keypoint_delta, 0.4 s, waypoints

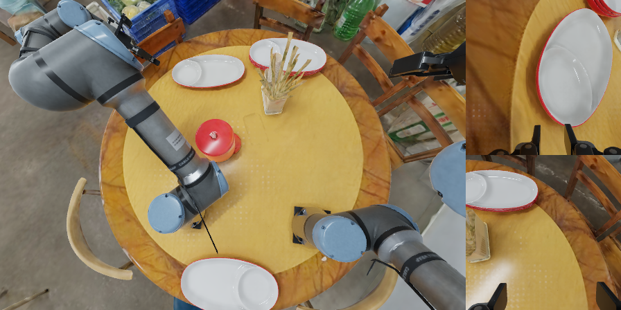R 367 356 258, 6 89 46, 99 -1 -12, 87. L -392 682 609, 72 68 -14, 49 -64 -59, 26. Camera 767, -6 97 23, 100 6 0

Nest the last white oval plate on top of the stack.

R500500500496500501504500500 L549527539502497498498503503
